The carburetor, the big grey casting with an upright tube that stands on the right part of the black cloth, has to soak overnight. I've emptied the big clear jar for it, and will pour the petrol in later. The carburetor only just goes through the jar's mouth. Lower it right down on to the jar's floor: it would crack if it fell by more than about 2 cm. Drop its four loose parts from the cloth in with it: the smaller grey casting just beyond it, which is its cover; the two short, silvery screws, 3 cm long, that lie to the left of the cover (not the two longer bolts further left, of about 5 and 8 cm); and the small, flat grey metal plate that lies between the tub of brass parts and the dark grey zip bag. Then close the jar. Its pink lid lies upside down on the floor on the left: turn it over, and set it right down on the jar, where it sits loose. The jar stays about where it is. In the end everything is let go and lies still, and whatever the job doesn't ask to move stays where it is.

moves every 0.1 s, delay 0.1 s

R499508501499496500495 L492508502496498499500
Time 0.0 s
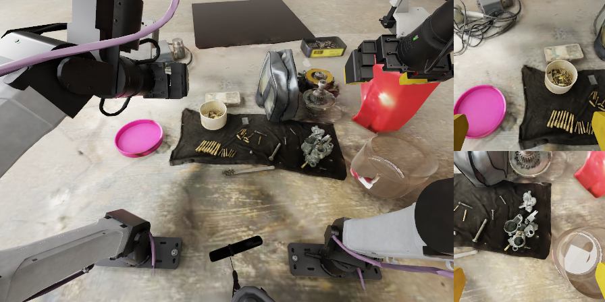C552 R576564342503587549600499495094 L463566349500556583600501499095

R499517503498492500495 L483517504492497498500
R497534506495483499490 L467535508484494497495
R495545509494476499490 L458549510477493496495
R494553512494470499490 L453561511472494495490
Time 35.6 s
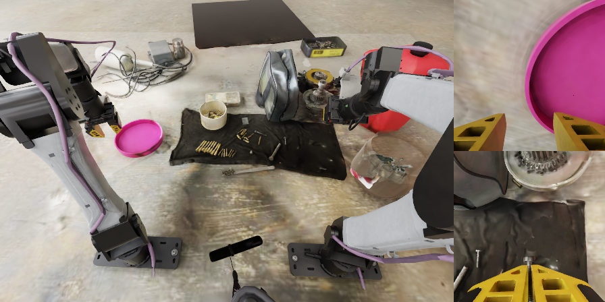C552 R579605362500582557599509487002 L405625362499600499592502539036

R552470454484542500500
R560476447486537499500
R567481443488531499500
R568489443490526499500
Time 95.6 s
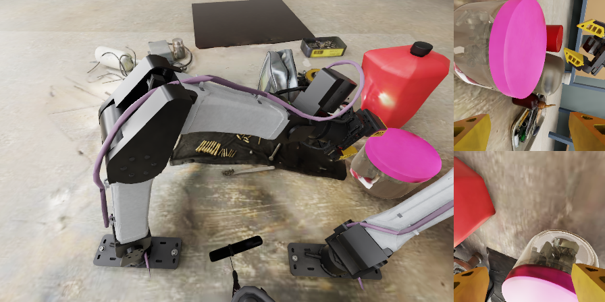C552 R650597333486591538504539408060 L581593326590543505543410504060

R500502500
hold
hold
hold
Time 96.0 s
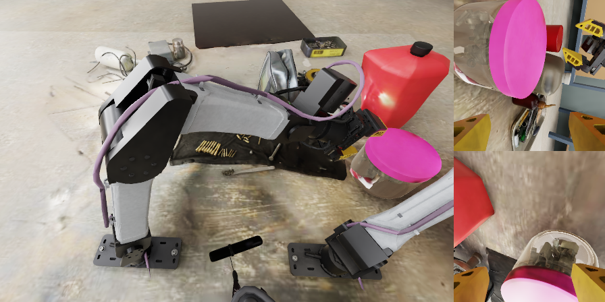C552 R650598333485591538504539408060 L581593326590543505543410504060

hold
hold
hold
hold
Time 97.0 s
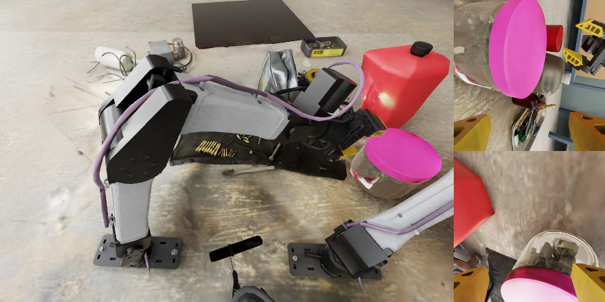C552 R650598333485591538504539408060 L581593326590543505543410504060

done
